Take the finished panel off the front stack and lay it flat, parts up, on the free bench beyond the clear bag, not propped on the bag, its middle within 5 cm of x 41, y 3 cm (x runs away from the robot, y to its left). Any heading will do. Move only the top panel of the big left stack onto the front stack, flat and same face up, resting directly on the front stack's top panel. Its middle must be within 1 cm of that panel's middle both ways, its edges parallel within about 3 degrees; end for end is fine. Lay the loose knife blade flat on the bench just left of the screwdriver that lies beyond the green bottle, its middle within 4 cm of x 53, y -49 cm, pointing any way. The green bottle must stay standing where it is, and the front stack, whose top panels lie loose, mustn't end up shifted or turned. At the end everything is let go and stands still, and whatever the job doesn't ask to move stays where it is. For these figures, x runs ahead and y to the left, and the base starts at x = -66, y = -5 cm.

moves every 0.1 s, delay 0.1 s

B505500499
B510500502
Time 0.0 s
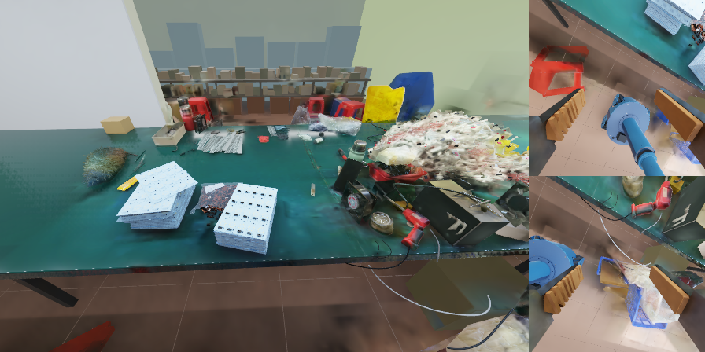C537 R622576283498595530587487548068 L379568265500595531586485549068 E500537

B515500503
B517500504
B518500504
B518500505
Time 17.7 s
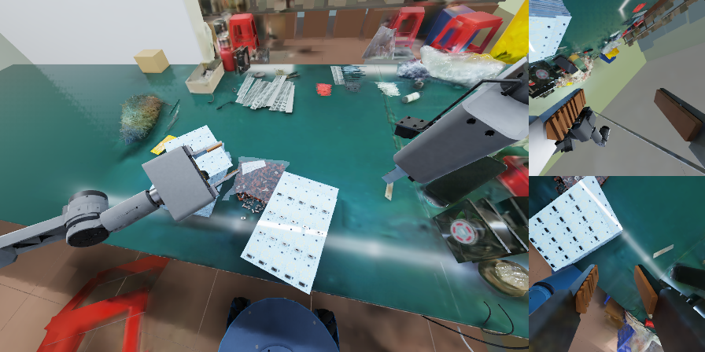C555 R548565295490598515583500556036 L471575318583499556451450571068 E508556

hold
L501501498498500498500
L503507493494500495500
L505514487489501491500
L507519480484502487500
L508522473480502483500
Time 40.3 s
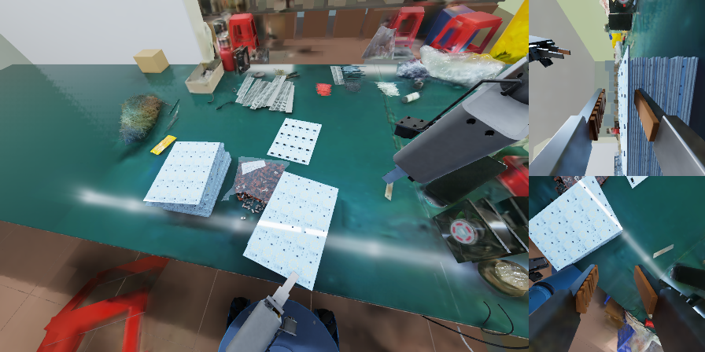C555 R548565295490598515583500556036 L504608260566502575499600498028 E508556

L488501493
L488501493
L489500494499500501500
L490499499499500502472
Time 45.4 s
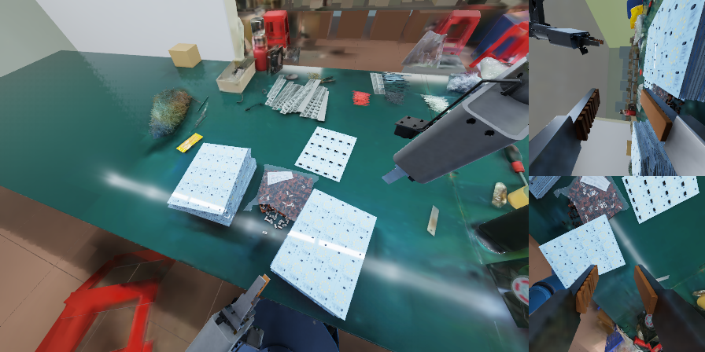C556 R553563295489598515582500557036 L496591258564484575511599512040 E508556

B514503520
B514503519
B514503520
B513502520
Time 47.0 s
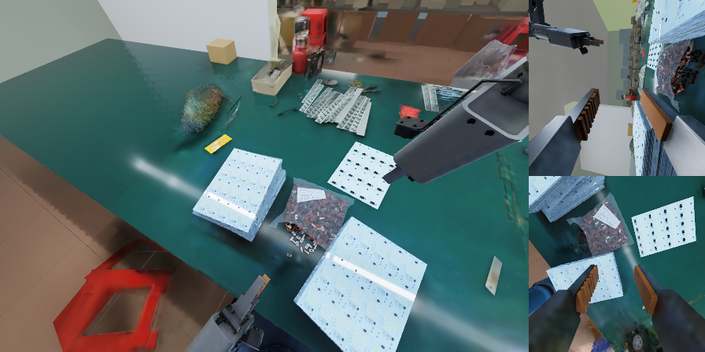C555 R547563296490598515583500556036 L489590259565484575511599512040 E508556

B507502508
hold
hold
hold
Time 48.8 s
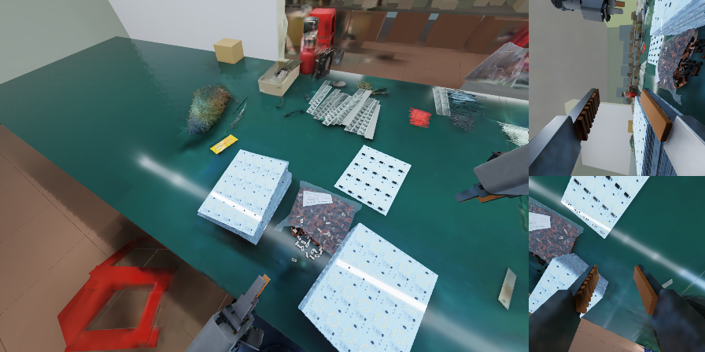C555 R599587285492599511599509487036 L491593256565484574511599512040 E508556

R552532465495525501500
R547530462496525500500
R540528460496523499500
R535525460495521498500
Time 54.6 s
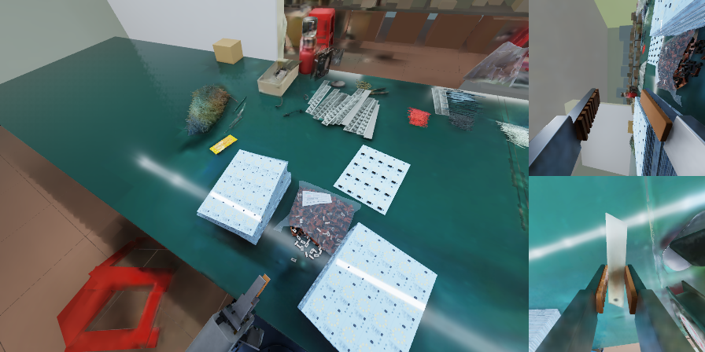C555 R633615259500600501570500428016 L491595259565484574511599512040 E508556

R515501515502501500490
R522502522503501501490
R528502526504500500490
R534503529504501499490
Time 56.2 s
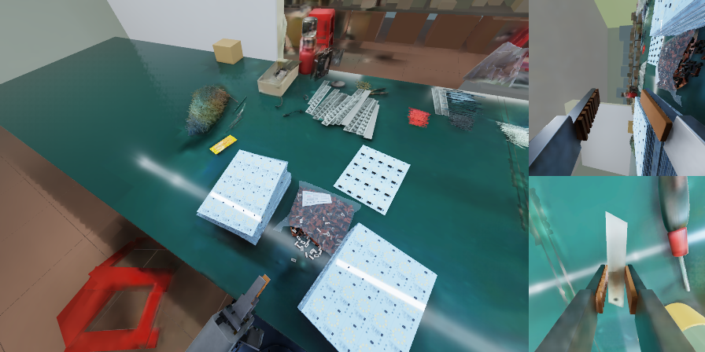C555 R701620292519596519567501426016 L491595259565484574511599512040 E508556

R511501500
R504500500
hold
hold
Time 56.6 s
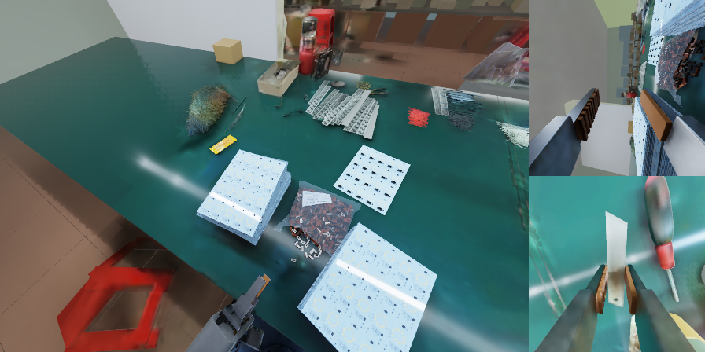C555 R704620292520596519567500426016 L491595259565484574511599512040 E508556

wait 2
R500506501
R499512501501500499490
R499513501
R500509500
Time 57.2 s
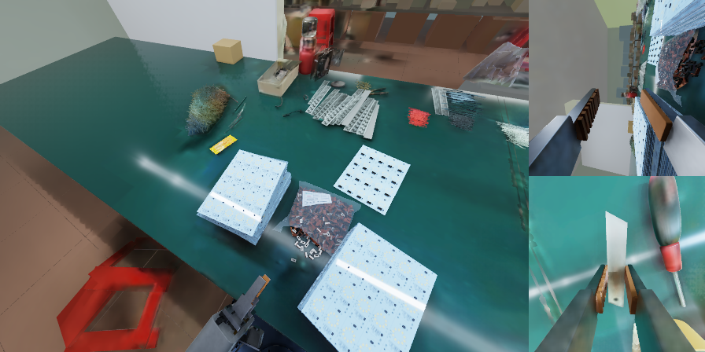C555 R703624293521596519567500426016 L491595259565484574511599512040 E508556

R500508500
R501510500
R501507500
R500502500
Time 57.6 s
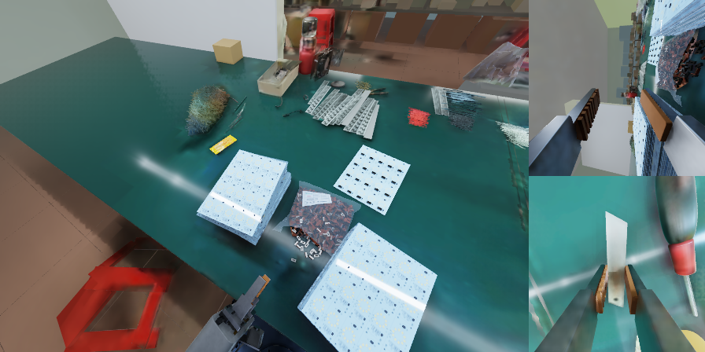C555 R704628293521596519567500426016 L491595259565484574511599512040 E508556

R499500500500500500517
R500499500500500500517
R500499500500500500505
R499500500
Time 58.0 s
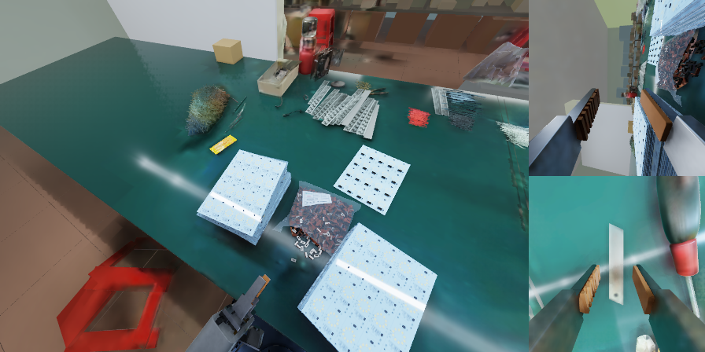C555 R704628293521596519567500426032 L491595259565484574511599512040 E508556

hold
hold
R496477494500500500517
R492455488500500500517
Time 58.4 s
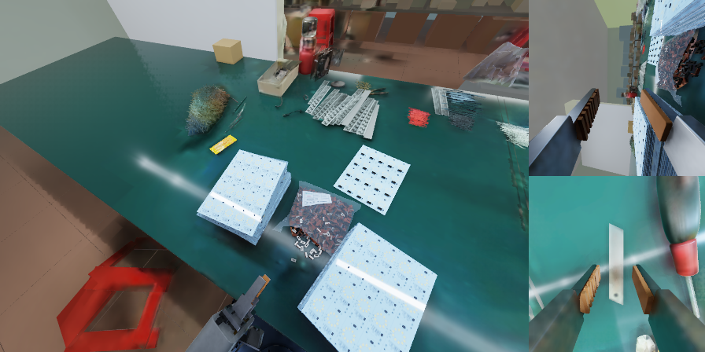C555 R702624292521596519567500426045 L490595259565484575511599512040 E508556

R491448486
R492448485
R496470491
R500491499
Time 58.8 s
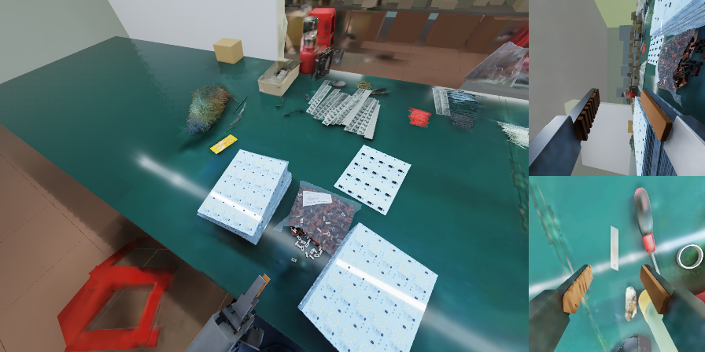C555 R700605286521596519567500426049 L491595259565484574511599512040 E508556

hold
hold
hold
hold
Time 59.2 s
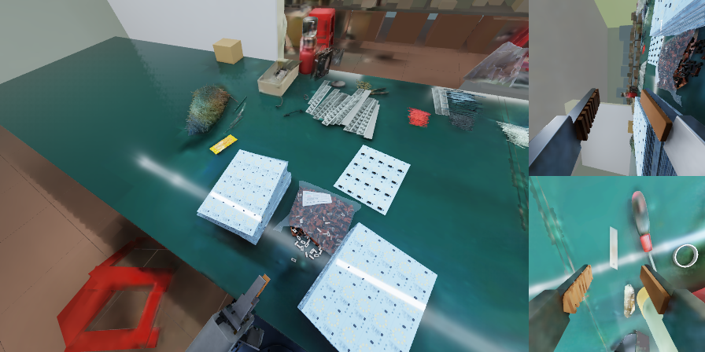C555 R700605287521596519567500426049 L491595259565484575511599512040 E508556

hold
hold
hold
hold
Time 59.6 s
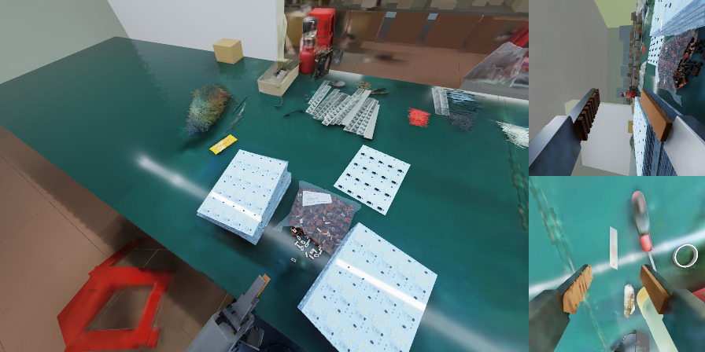C555 R700605287521596519567500426049 L491595259565484575511599512040 E508556

hold
hold
hold
hold
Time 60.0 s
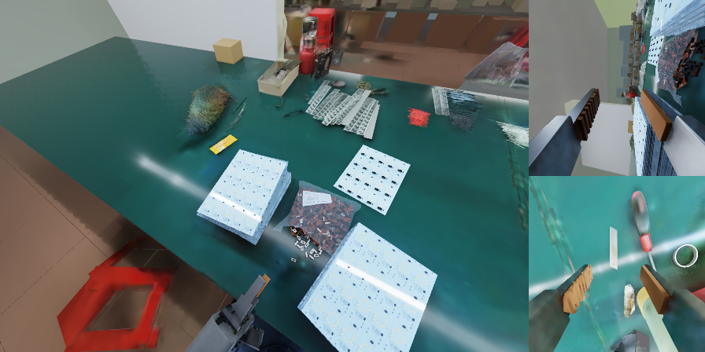C555 R700605287521596519567500426049 L491595259565484575511599512040 E508556

done
